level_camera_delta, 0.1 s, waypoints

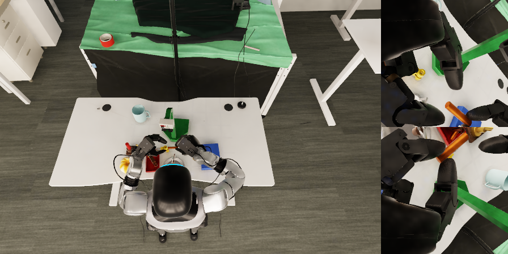R -66 961 446, -83 56 -4, -6 -1 100, 9, tips 4 76 128, 3 92 123, -44 44 62. L -126 946 445, 87 49 2, 2 0 -100, 32, tips 16 -61 130, 15 -98 133, -33 -36 59. Camera 1157, 0 86 50, 100 0 0

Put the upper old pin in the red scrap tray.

R500501500500500500491i500500500 L504501500500497501507t500499500i500501500
